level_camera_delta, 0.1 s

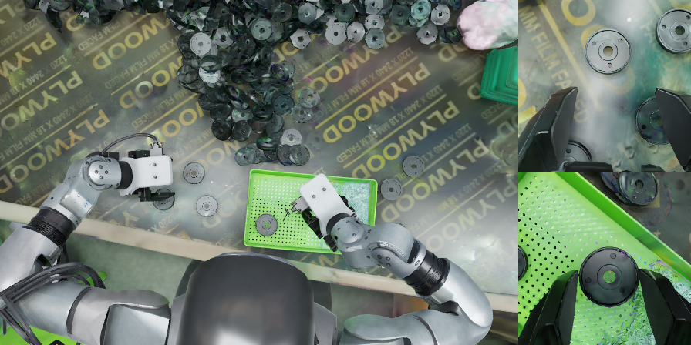R 117 816 30, -26 87 42, 84 -1 55, 43. L -159 843 77, 58 81 5, 8 0 -100, 59. Camera 878, 2 99 10, 100 -2 0

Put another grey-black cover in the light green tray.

R481500499499494500485 L483499511500495498501
